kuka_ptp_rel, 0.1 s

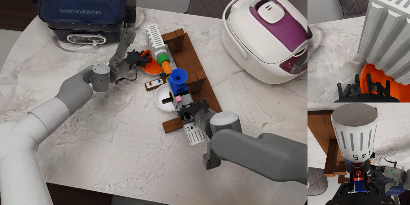R joints 110 44 -101 -120 -27 -32 60, 409 -41 229, 45 24 -86, -47 88 0, 18. L joints -68 35 95 -63 -93 8 0, 663 147 46, 74 -43 -52, -40 -90 18, 15. Camera 178 29 949, 30 5 -95, 16 -99 0

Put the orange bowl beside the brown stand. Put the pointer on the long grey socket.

R: PTP_REL {A1 -0.11, A2 -0.10, A3 -0.03, A4 0.14, A5 -0.15, A6 0.02, A7 -0.11}
R: GRIP(0.0)
L: GRIP(16.0)
